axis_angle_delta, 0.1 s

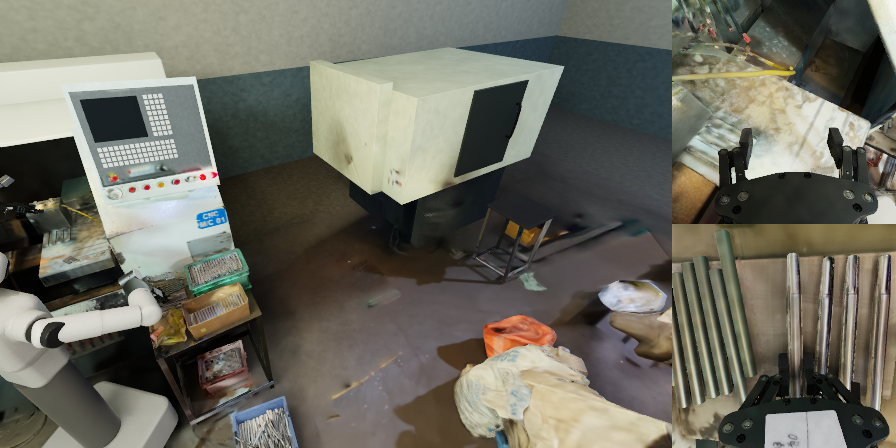R 493 -155 37, 38 -15 -91, -68 -72 -16, 13. L 462 329 538, 78 -21 -58, -26 -96 0, 68. Camera -393 -1307 1383, 77 21 -60, 26 -97 0

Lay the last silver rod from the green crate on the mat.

right position: 0.3 0.1 -0.6; rotation: 0.47 -0.67 -0.58 0.7; gripper: 0.0
left position: 0.0 0.0 0.0
